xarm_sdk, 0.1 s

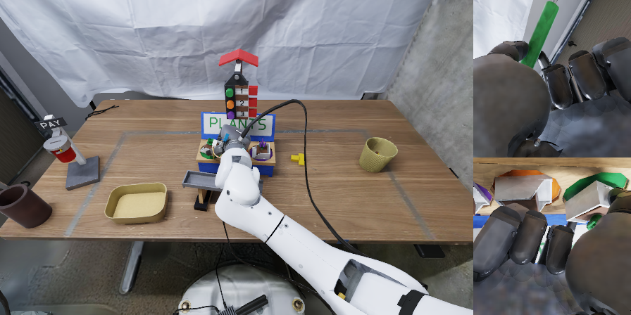R 569 107 102, 27 34 -90, -88 48 -8, 49, tips -75 -136 221, -75 -199 222, -31 -144 124, -10 -148 122, 4 -150 110. L 338 628 275, 93 6 -35, -5 100 2, 13, tips -47 149 222, -46 172 223, -23 143 133, -4 147 129, 10 155 118. Camera 42 15 612, 69 3 -73, 3 -100 -1
right.set_servo_cartesian([569.3, 106.6, 101.6, -174.7, 25.4, -116.3])
right.set_gripper_position(442)
right.move_thumb(-74.7, -136.3, 220.8)
right.move_index(-74.9, -199.1, 222.1)
right.move_middle(-31.4, -144.0, 123.8)
right.move_ring(-9.9, -148.0, 121.6)
right.move_little(4.5, -149.5, 110.3)
left.set_servo_cartesian([338.1, 628.0, 275.4, 177.0, 69.2, -179.8])
left.set_gripper_position(118)
left.move_thumb(-46.9, 149.2, 222.0)
left.move_index(-45.8, 171.7, 223.0)
left.move_middle(-22.8, 143.4, 133.0)
left.move_ring(-3.7, 147.4, 129.4)
left.move_little(10.5, 154.5, 117.6)

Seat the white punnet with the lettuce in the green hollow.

right.set_servo_cartesian([569.4, 106.4, 101.4, -174.7, 25.3, -116.3])
right.set_gripper_position(285)
right.move_thumb(-75.0, -135.5, 220.8)
right.move_index(-74.8, -199.0, 222.1)
right.move_middle(-31.4, -143.9, 124.0)
left.set_servo_cartesian([335.8, 640.0, 248.6, 177.5, 71.2, -177.3])
left.set_gripper_position(0)
left.move_thumb(-47.5, 148.7, 222.3)
left.move_index(-46.0, 172.2, 223.2)
left.move_little(10.5, 154.6, 117.5)
